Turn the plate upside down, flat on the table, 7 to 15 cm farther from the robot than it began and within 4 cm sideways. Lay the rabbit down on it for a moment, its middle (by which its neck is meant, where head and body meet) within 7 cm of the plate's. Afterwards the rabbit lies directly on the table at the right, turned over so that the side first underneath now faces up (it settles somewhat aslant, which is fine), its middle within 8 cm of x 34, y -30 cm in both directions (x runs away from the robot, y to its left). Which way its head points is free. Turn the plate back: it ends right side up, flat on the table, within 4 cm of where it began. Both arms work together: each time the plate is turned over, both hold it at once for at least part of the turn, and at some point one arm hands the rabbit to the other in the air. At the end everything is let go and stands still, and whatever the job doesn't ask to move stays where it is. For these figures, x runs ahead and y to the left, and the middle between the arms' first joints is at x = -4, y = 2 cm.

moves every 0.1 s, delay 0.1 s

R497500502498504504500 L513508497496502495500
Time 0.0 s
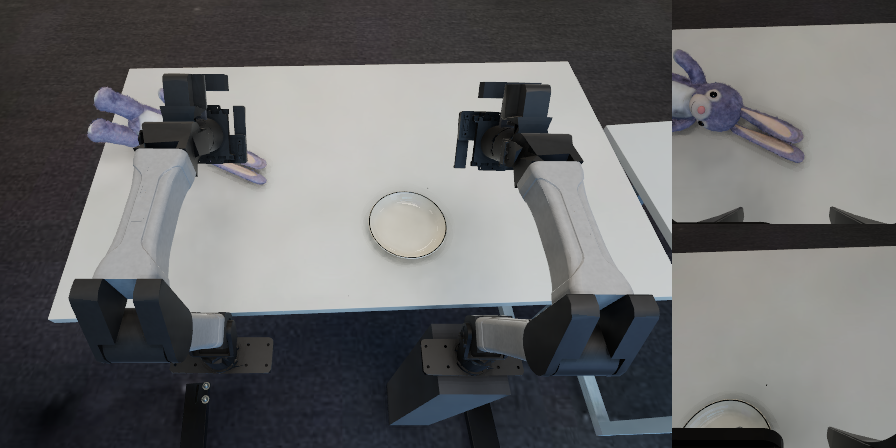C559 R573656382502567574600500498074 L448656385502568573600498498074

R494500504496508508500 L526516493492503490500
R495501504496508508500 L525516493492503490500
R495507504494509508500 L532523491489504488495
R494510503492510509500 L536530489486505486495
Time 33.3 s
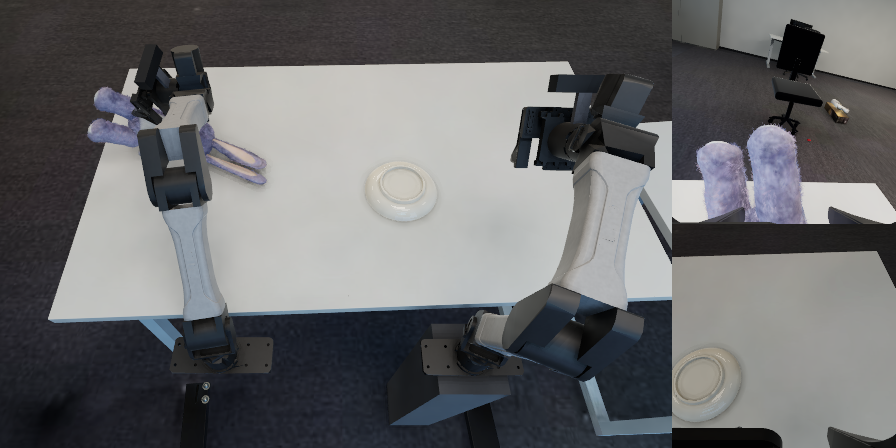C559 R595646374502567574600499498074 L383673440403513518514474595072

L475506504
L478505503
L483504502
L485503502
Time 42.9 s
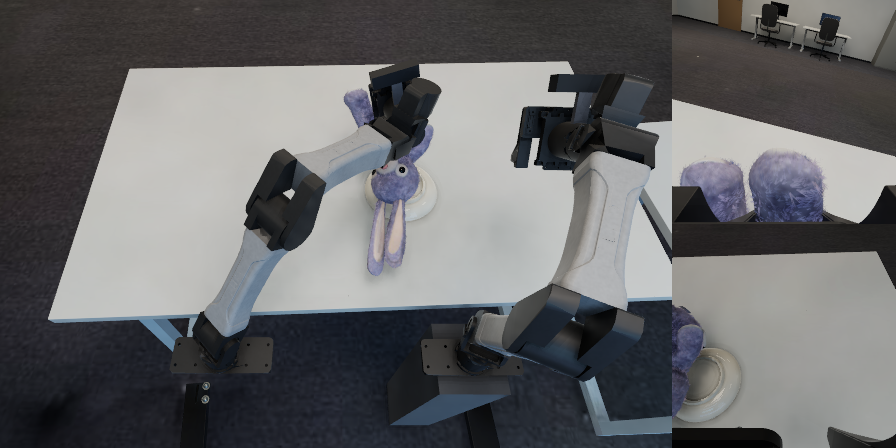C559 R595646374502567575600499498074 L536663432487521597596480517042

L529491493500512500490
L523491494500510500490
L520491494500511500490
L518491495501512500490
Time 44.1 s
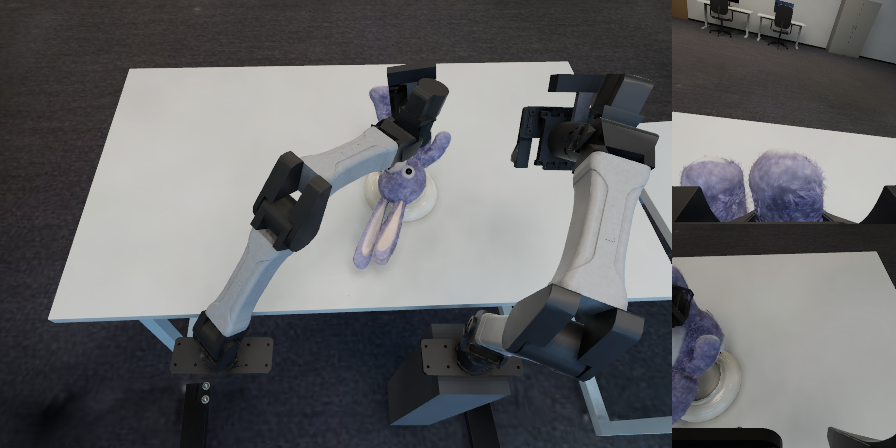C559 R595646374502567574600499498074 L548663431509521597598479496042

L501498495500504502490
L500498495500503502490
L500496496
L499491497
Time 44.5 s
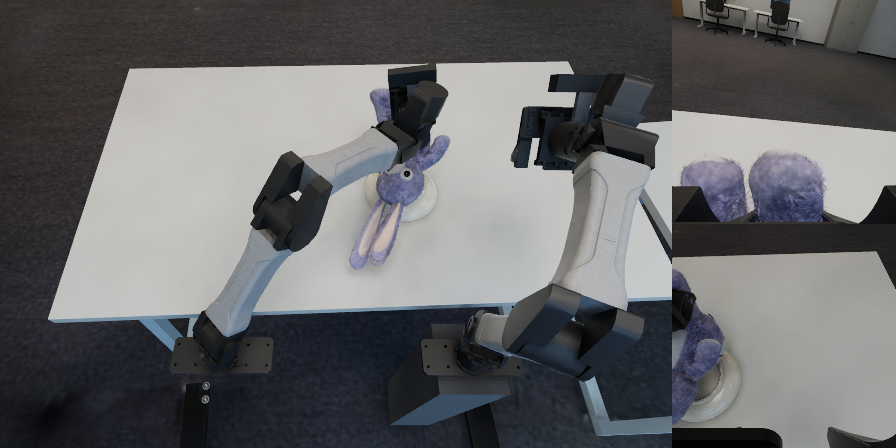C559 R595646374502567574600499498074 L548666430511523597598481494042

L499488498
L499488498
L499486499
L499486499
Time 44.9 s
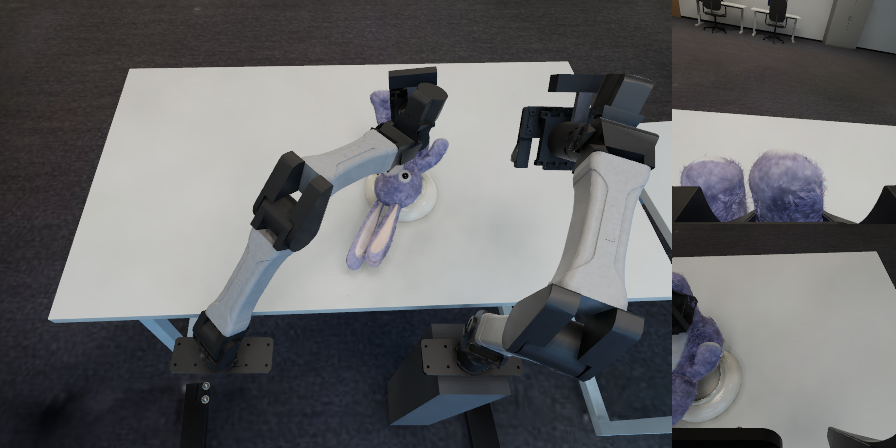C559 R595646374502567574600499498074 L549667430511523597598482493041

L499487499
L500490499
L500495499
hold
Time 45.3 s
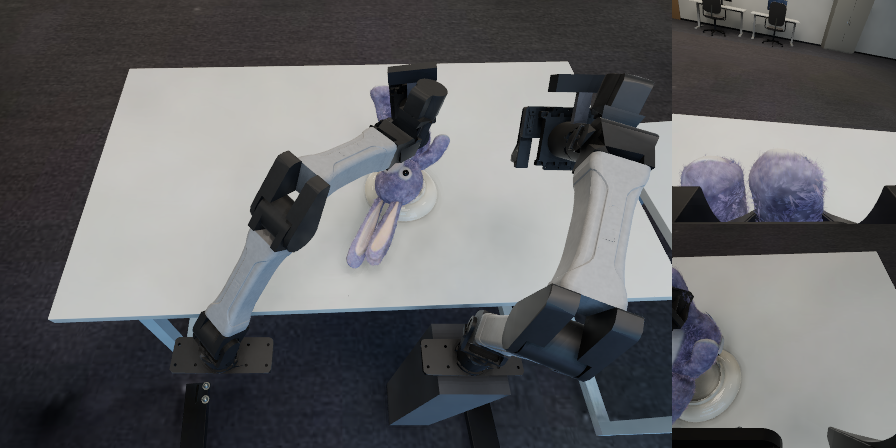C559 R595646374502567574600499498074 L548663430512522597598480493041

L501502500
L501503500
L501502500
L501502500
L501502500
L501502500
L501502500
L501502500
L501502500
L500502500498499494490
L500503500497497487490
L499506500497497487490
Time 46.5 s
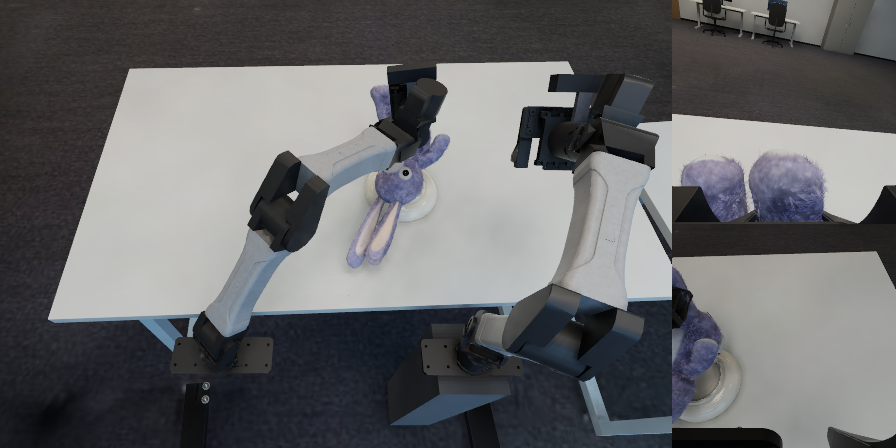C559 R595646374502567574600499498074 L549663430512522597597477494041

L498509500497497489490
L497508501498498492490
L496504501499498493490
L496505501499499495490
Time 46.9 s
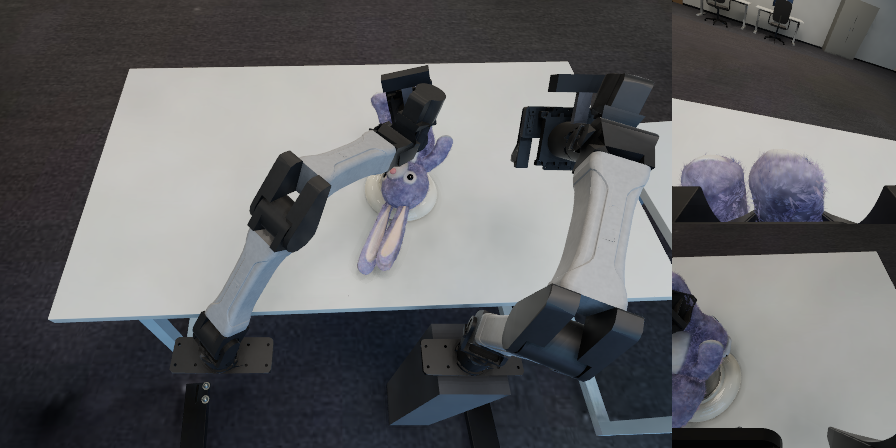C559 R595646374502567574600499498074 L549666429512522597595469496041

L496506501499499497490
L496503501
L496503501
L496503501
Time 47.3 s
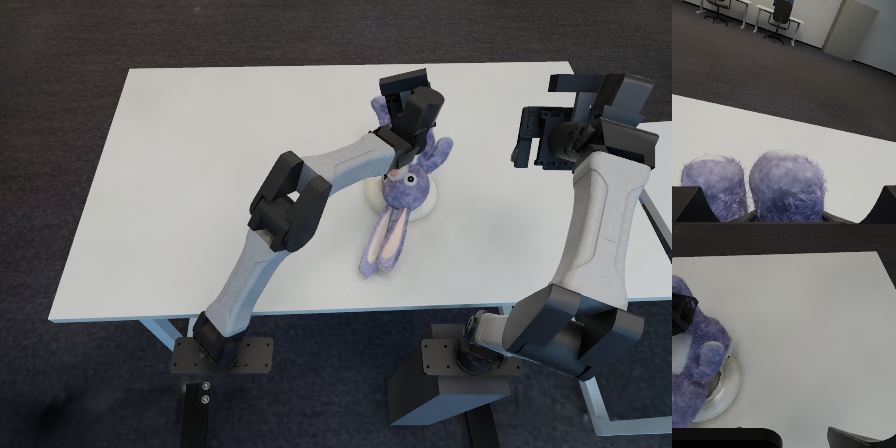C559 R595646374502567574600499498074 L549667429512522597595468496041

L496503501
L496503501
L497503501
L497502501
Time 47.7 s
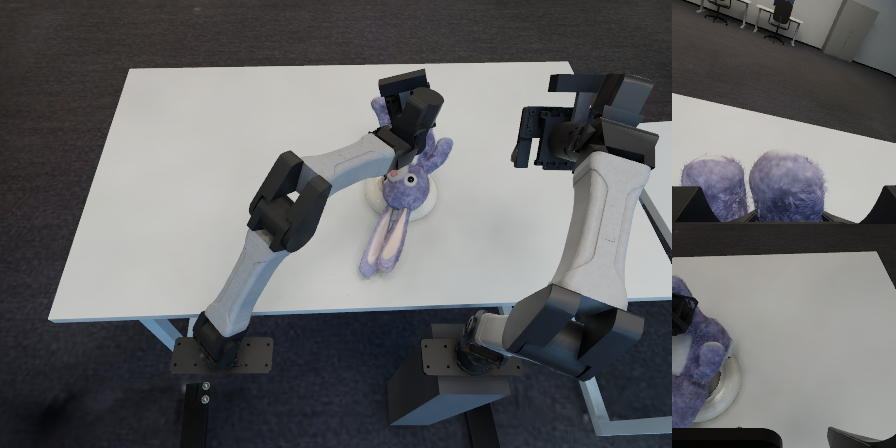C559 R595646374502567574600499498074 L549667429512522597594467496041

L497502501
L498502502
L498501502
L498501502
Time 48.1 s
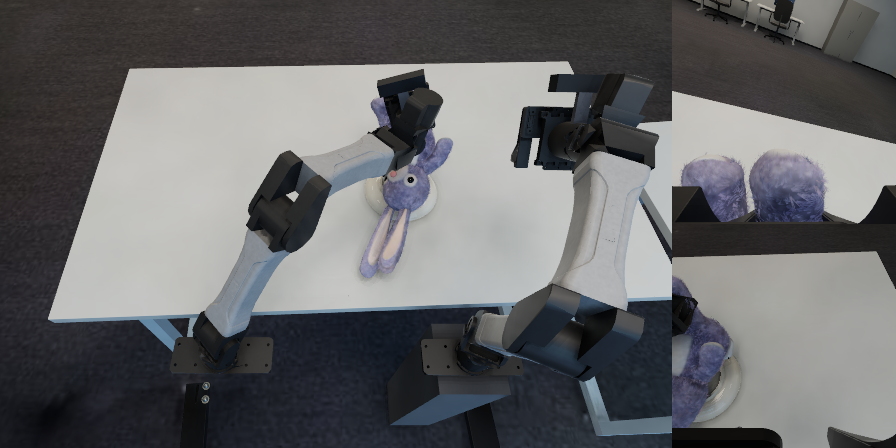C559 R595646374502567574600499498074 L549668429512523597594466496041

L498501502
L498501502
L498501501
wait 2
L499502501500500501514
L499503501500500501510
L500503500500500500534
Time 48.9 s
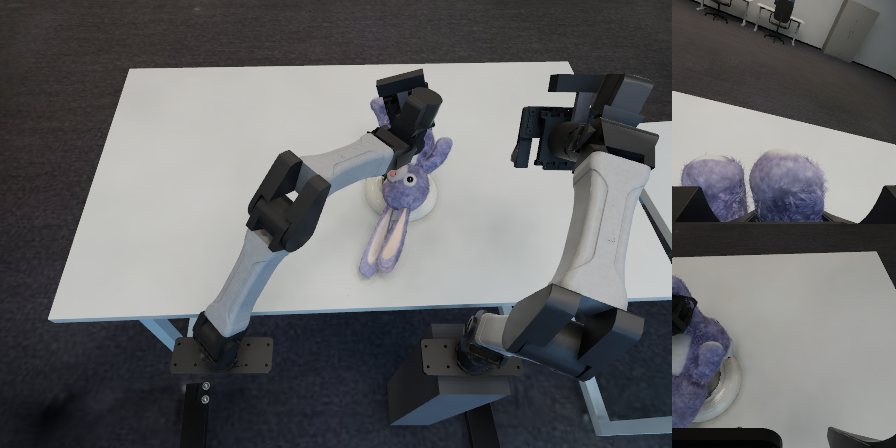C559 R595646374502567574600499498074 L549668429512523597594466496046

L500503500500500500523
L501503499500500501511
L501503498
L501503499
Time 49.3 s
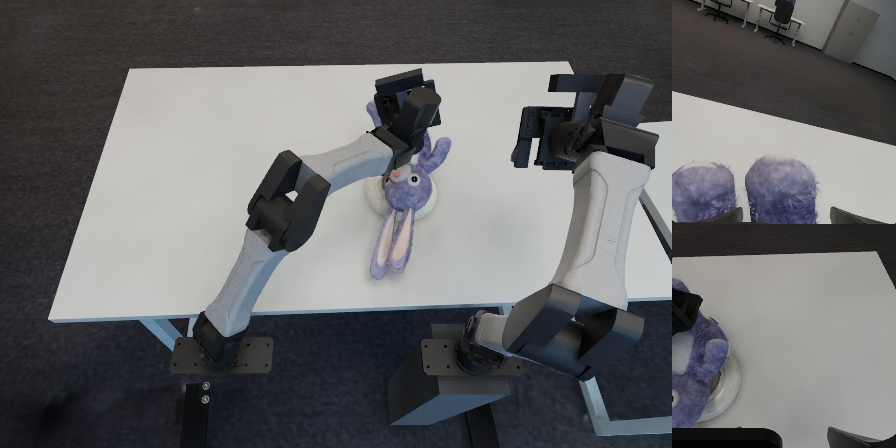C559 R595646374502567574600499498074 L548668429512522597594465497075

L502503499
L502503499
L502503499
L501501497
L501500496
L500497488
L499492481
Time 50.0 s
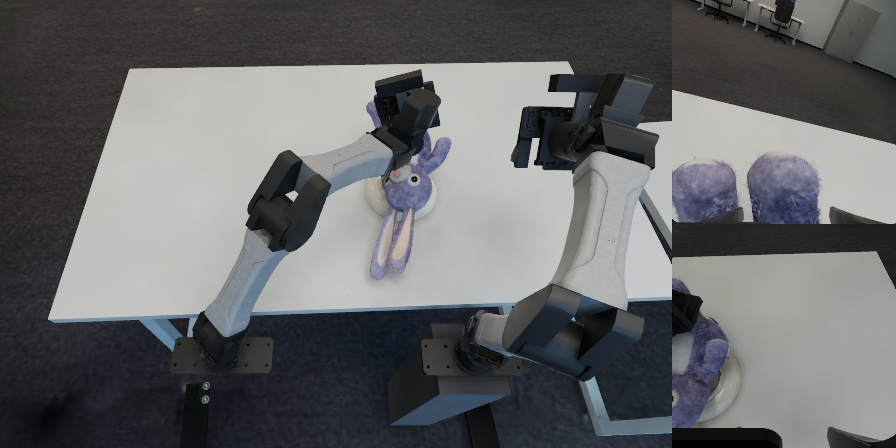C559 R595646374502567574600499498074 L548669429512523597594466497074

L497484474
L500476470
L501473470
L502479478
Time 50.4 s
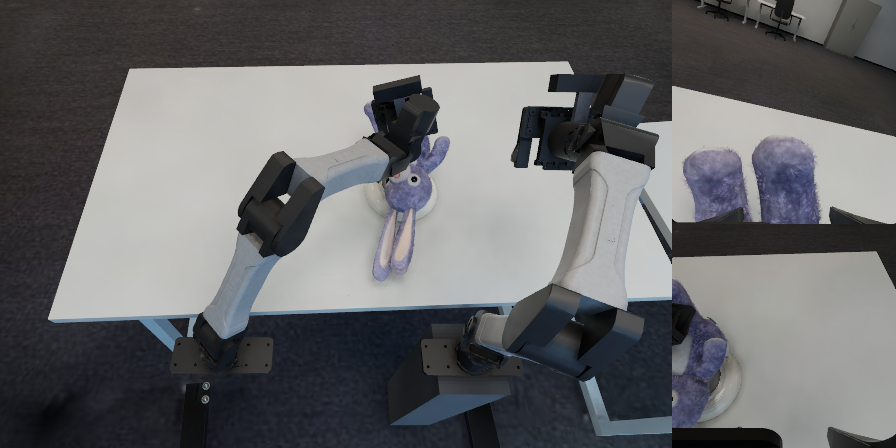C559 R595646374502567574600499498074 L546667422512524596594467496074

L499480476
L496480470
L497485475
L500486483
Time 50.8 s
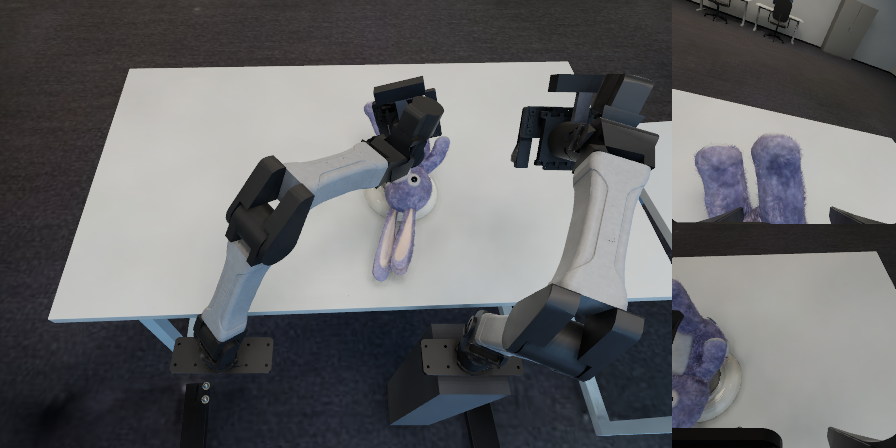C559 R595646374502567574600499498074 L546660414513523596594467495074

L500492492
L499500496
L499502496
L500502496
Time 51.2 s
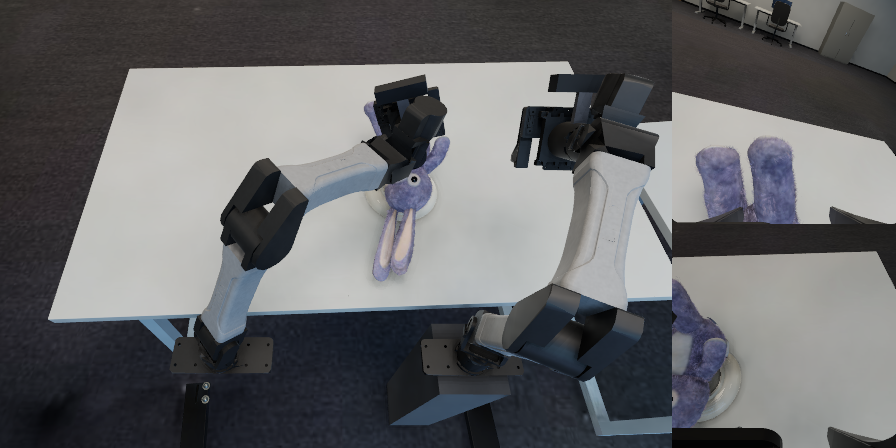C559 R595646374502567574600499498074 L546658413513522597594466495074

L500501496
L501499497
L501499498
hold
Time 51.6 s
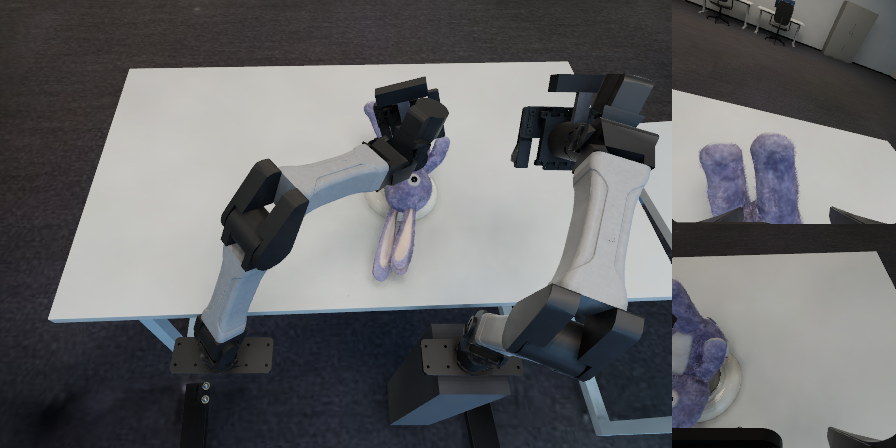C559 R595646374502567574600499498074 L546659412512522597594466497074

hold
hold
L502504504500496504500
L504509508500491509500
L508513519501488512500
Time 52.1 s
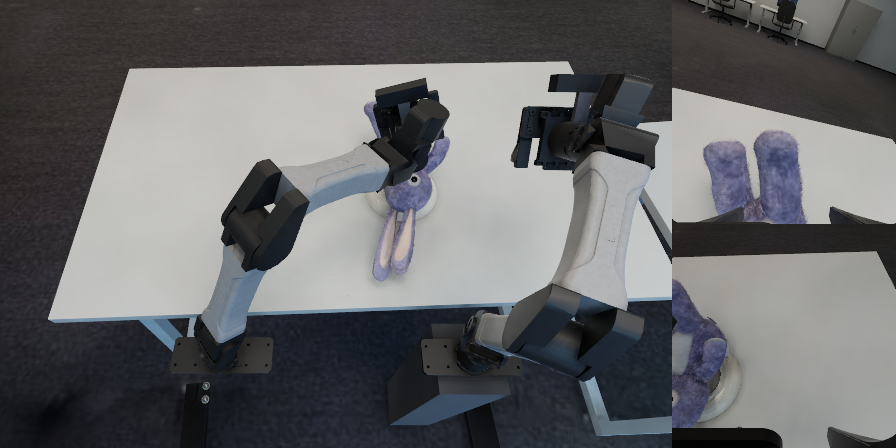C559 R595646374502567574600499498074 L545659412507524597595470500074

L512521529502486513500
L506527524501490512500
L501530524500492511500
L500524524500494509500
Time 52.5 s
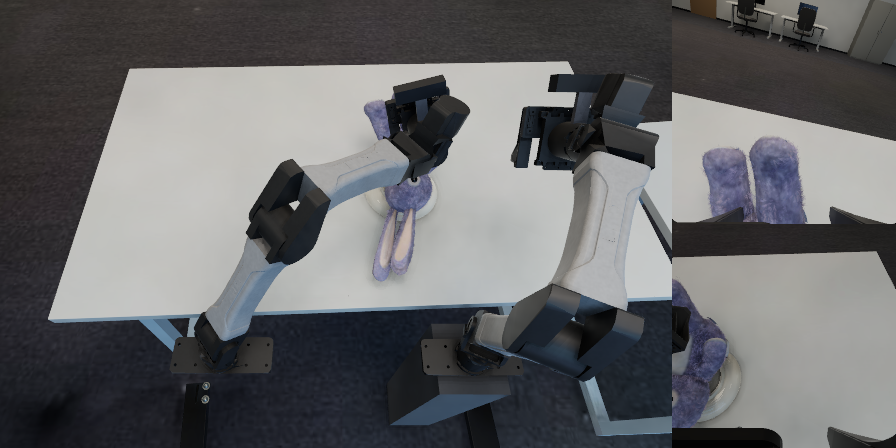C559 R595646374502567574600499498074 L548663417495523597597479510074

L501518527501495506500
L500518525500496506500
L497519522499497506500
L495520522499497505500
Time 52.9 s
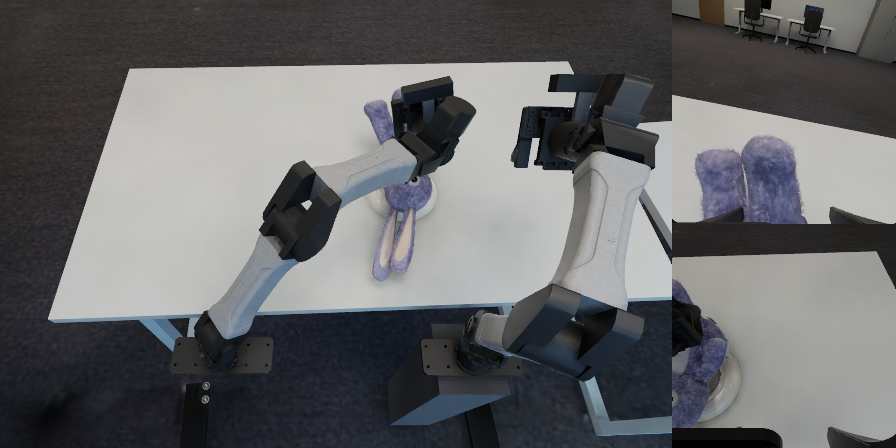C559 R595646374502567574600499498074 L550665421492522597598482512074

L495519522499498504500
L495519522499498504500
L496520521499499504500
L496520521499499504500
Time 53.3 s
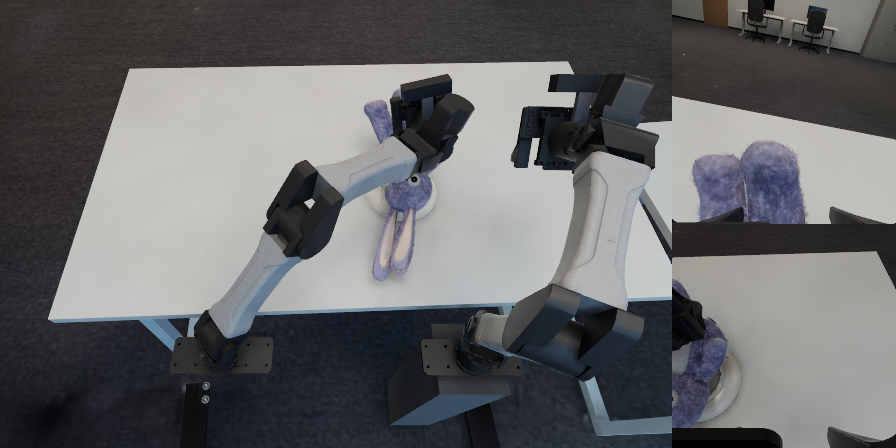C559 R595646374502567574600499498074 L549666424491522597598483513074

L497521520499500503500
L498519518
L500517516
L501516514
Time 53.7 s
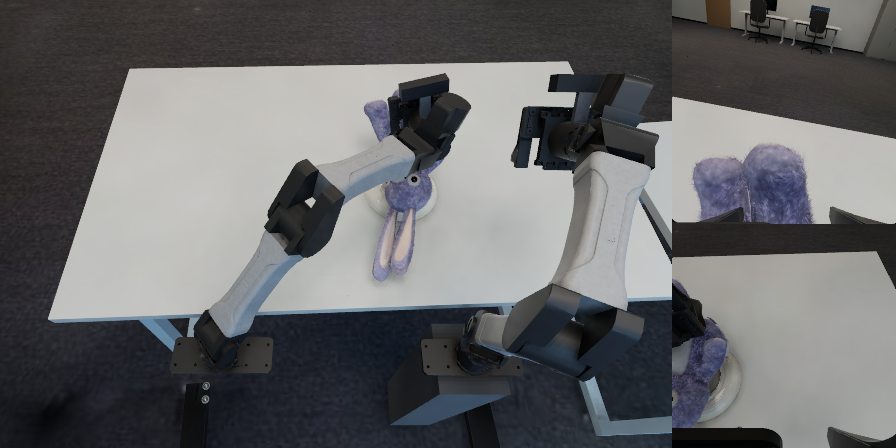C559 R595646374502567574600499498074 L548667426489522597598484514074

L502516513
L502516513
L502516513
L500515511
L499511507
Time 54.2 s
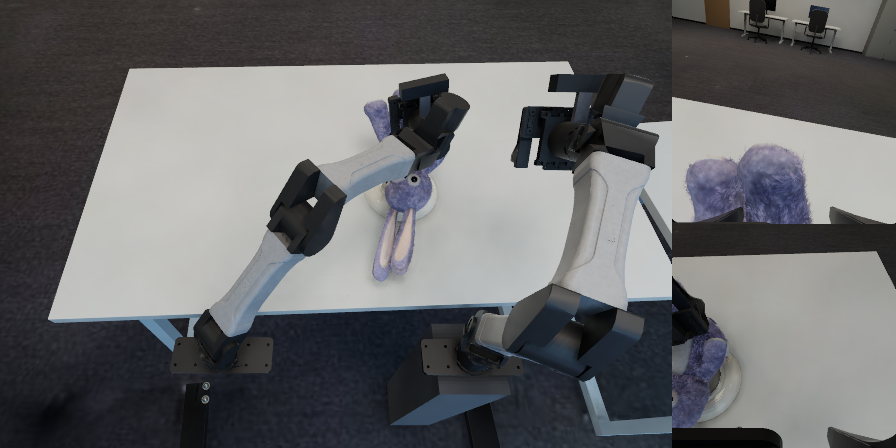C559 R595646374502567574600499498074 L548669428489522597598485514074

L501503503
L502497501
L502496500
hold
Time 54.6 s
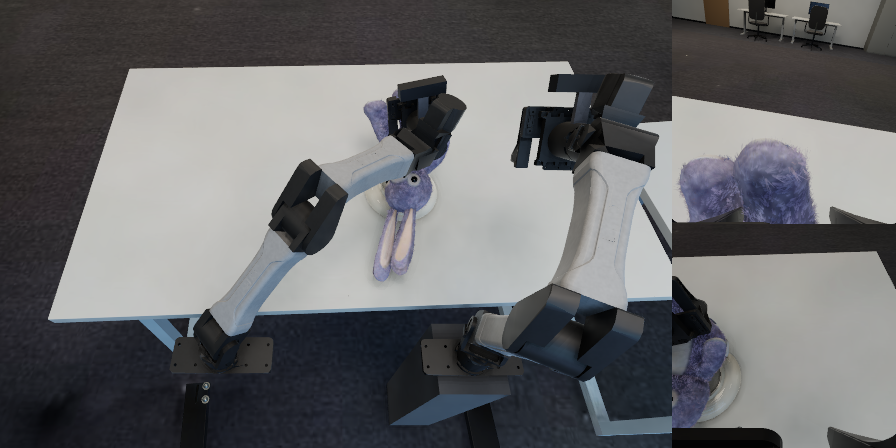C559 R595646374502567574600499498074 L548671429490522597598486514074

hold
L500501499500499500460
L500501499500499500460
L500501499500500500460
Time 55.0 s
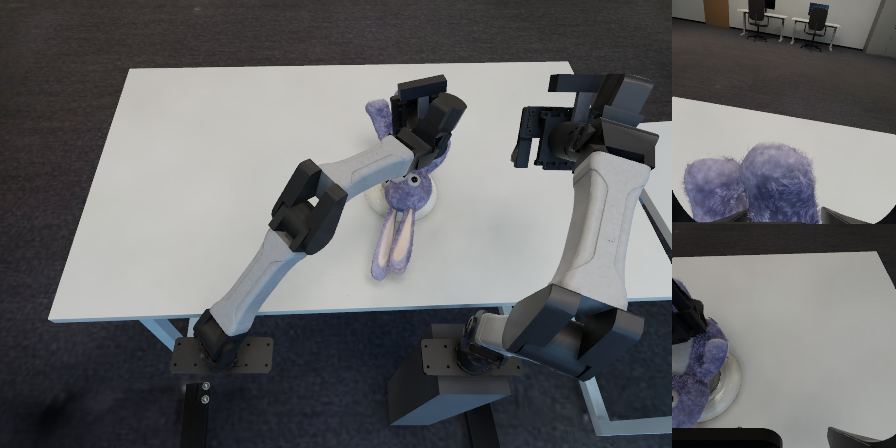C559 R595646374502567574600499498074 L548671429490522597598486514051

L500501499500499500460
L500501499500500500460
L500501499500500500460
L500501499500499500460
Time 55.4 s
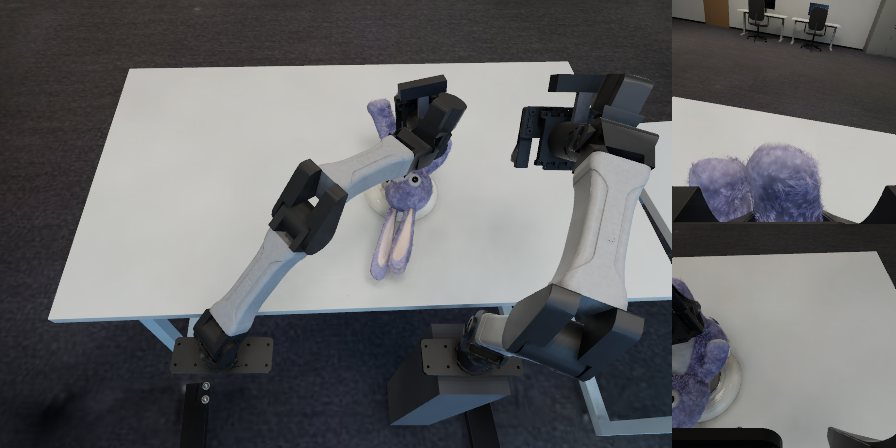C559 R595646374502567574600499498074 L548671430490522597598486514042

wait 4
L498489499
L498478499
L495464496
L495450494502500498490
L495454494503500497490
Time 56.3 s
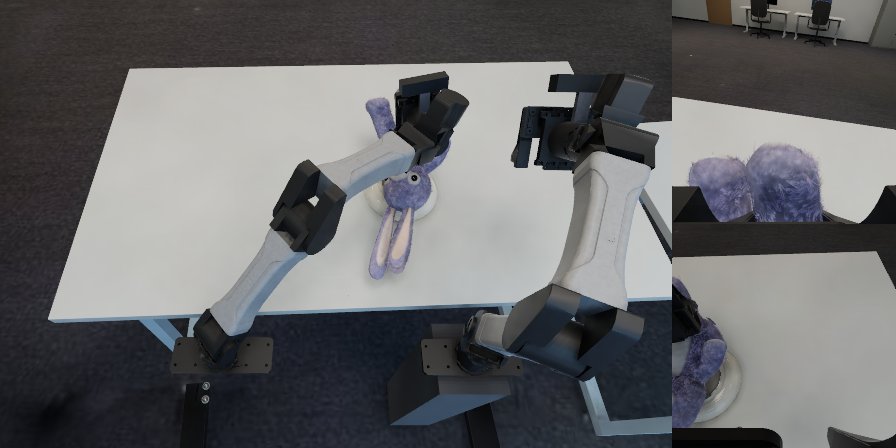C559 R595646374502567574600499498074 L546669429488526596598491515042

L497455496503503487490
L498458496502505479490
L499456495500507473490
L497452496500508468490
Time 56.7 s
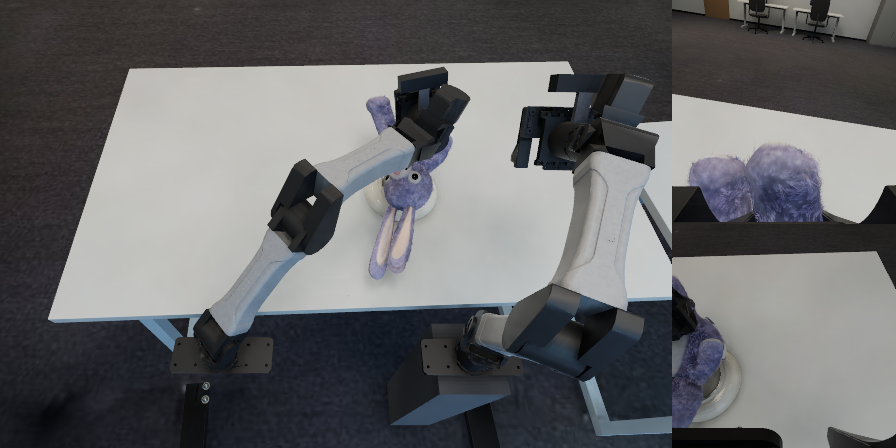C559 R595646374502567574600499498074 L547667428491528596598485514042

L495450498500508466490
L494453497500509466490
L496456495499510467490
L497461492498511467490
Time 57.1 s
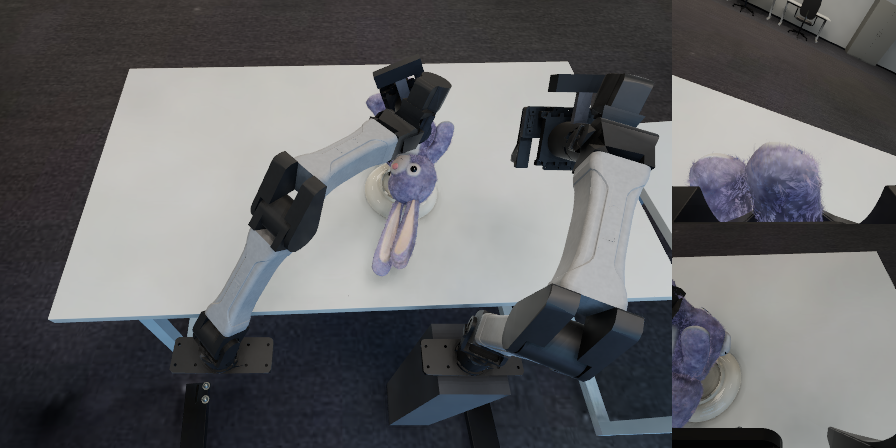C559 R595646374502567574600499498074 L545662429503530595591459510042

L498462491498511467490
L498461489498511467490
L497460489498511467490
L496458488498512467490
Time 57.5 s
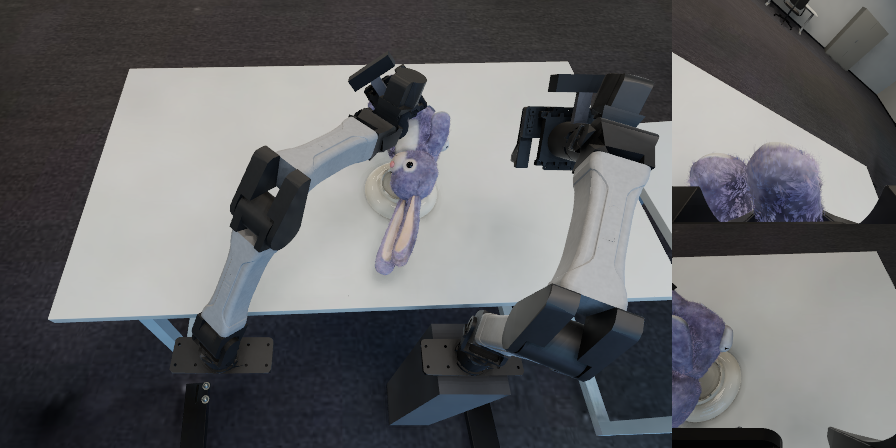C559 R595646374502567574600499498074 L544660429519529594574433506042

R495502508497501508500 L495458487498512467490
R490503516494501515500 L494459486497512467490
R485503525493501521500 L494460485497512467490
R481501528493501523500 L495460484497512467490
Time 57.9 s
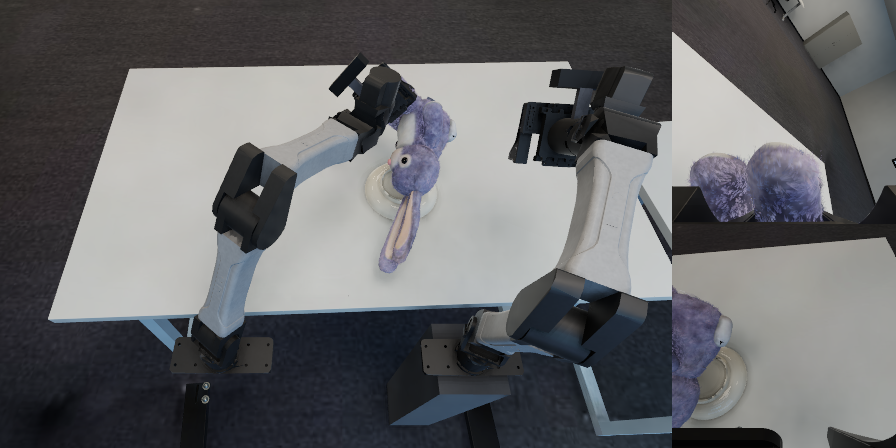C559 R594647377497571570600507497074 L543657429531525592556417503042

R477499529494501524500 L494461483497512467490
R476498530494502525500 L493461483497512467490
R473499532493501525500 L492462482496512468490
R472499532493501526500 L492462482496512468490
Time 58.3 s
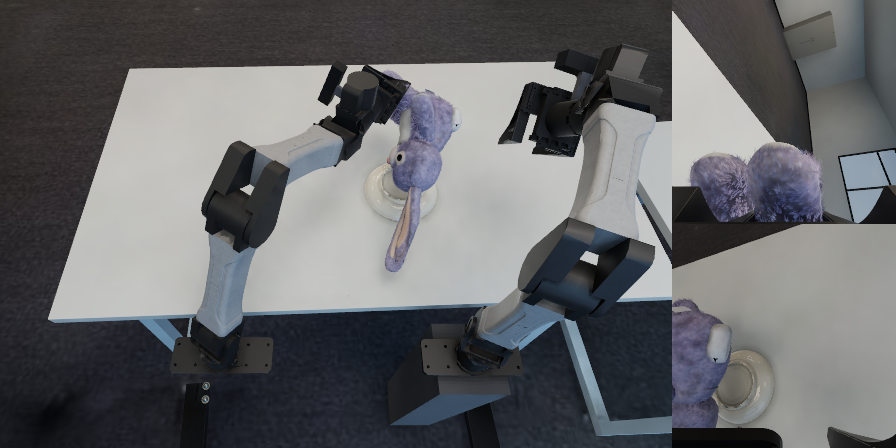C559 R590649387480576562594533491074 L541654429545515588527404503042

R472499533493501526500 L491462482496512468490
R471499532492501526500 L491462482496512468490
R471498532492501526500 L490466482495512469490
R470499532492501526500 L490470483494512469490
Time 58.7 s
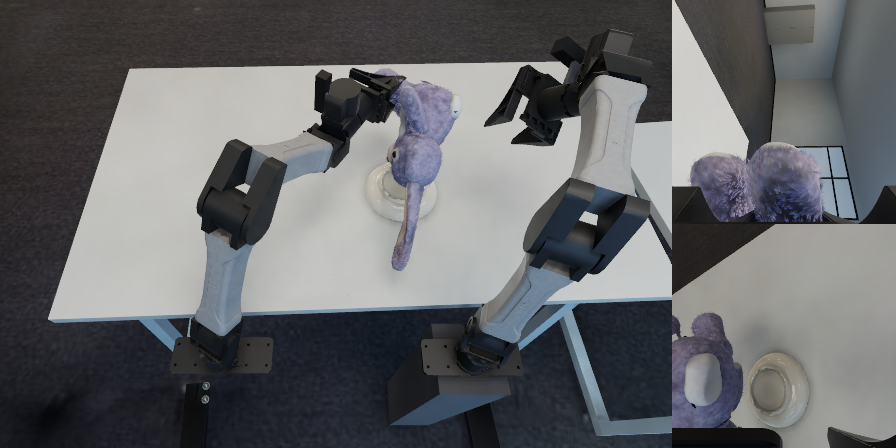C559 R583650397462574555583554485074 L540648428554501584498400502042

R471499531492502526500 L491476484494513470490
R471499530492501526500 L491483486493513471490
R471498528491501527500 L494495490492510480490
R471498527491501527500 L496508494490508489490
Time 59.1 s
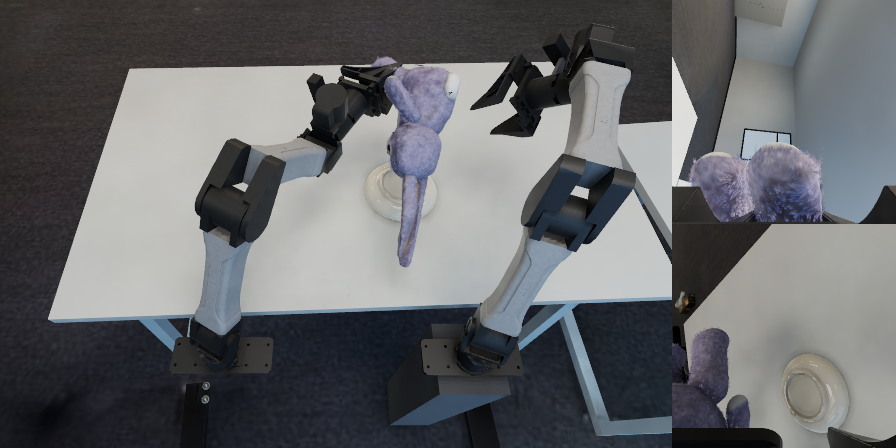C559 R577652407446568550567570477074 L538639425559483579470405502042

R472497526490501527500 L497509495492505495490
R472497525490501527500 L496504495495504497490
R473497523490501527500 L495501495497503497490
R475497520490500526500 L495501495497503498490
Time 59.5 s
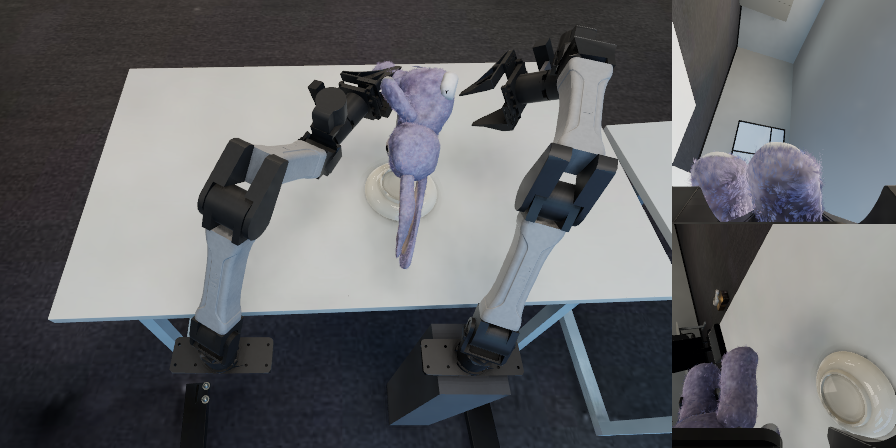C559 R571653415431557545547582467074 L538642425561486578468406508042

R480496514493500520500 L495499496
R482496512493500519500 L497495496
R483495511493500518500 L498492496
R484498510492499518500 L499491496
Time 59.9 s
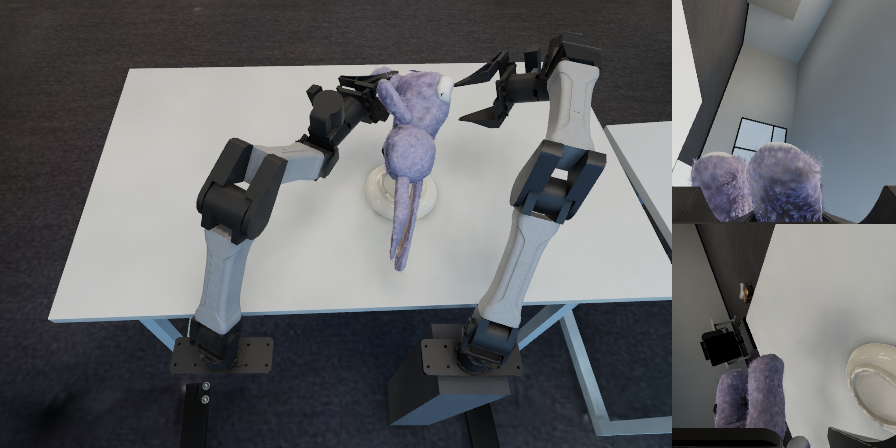C559 R568652419423548543532587462074 L537644425562488577467406512042

R485501510492499517500 L499490497
R485500510493499517500 L499489497
R485499508493500518500 L499490498
R486502504492499515500 L499490498
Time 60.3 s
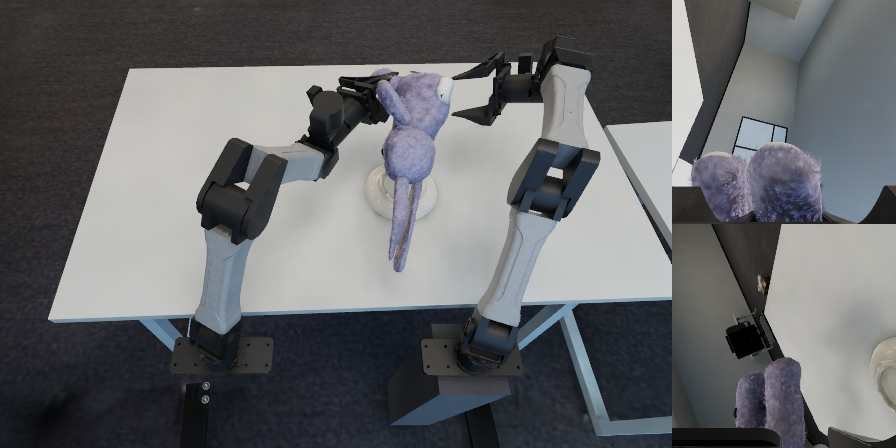C559 R565651423416535542517590459074 L537644424562488577467406512042

R485502499487499518500 L499492498
R485495500489499521500 L499494499
R487496497490499517500 L500498500
R488489493490499512500
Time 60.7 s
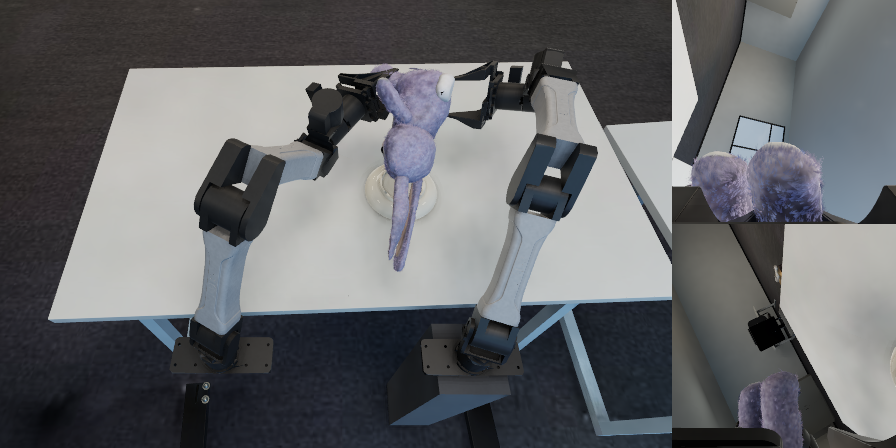C559 R564656425413527540504587451074 L537642424562486577466407511042

R489481492497498506500
R490481493500498503500
R490483493
R491485494
